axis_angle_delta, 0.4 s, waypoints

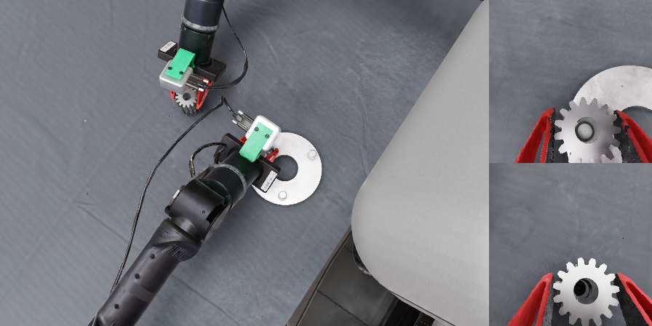R 459 -65 46, -11 63 -77, 99 17 0, 42. L 293 -59 42, -4 -70 -72, -100 4 1, 42. Camera 221 111 784, 11 -17 -98, -84 -54 0

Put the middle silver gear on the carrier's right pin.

right position: 0.0 0.0 0.0; gripper: 3.3
left position: 0.0 -0.1 -1.5; rotation: -0.44 0.60 -0.67 0.3; gripper: 2.4
